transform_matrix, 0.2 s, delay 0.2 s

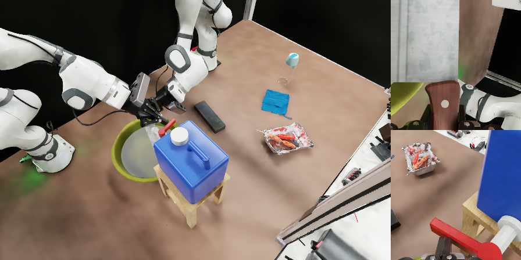R 406 -118 348, 54 47 -70, 66 -75 0, 1. L 253 -136 251, -24 -85 -46, 17 -51 85, 28. Camera 842 -366 1004, -41 39 -82, 68 73 0
right matrix: 0.525 0.660 0.538 0.406 0.463 -0.752 0.470 -0.118 0.715 0.002 -0.699 0.348; gripper: 0.001
left matrix: 0.956 0.165 -0.241 0.253 -0.127 -0.507 -0.852 -0.136 -0.263 0.846 -0.464 0.251; gripper: 0.028

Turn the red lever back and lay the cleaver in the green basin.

right matrix: 0.520 0.664 0.538 0.417 0.465 -0.748 0.474 -0.110 0.717 0.004 -0.697 0.347; gripper: 0.000
left matrix: 0.956 0.165 -0.241 0.253 -0.128 -0.507 -0.852 -0.136 -0.263 0.846 -0.464 0.251; gripper: 0.000
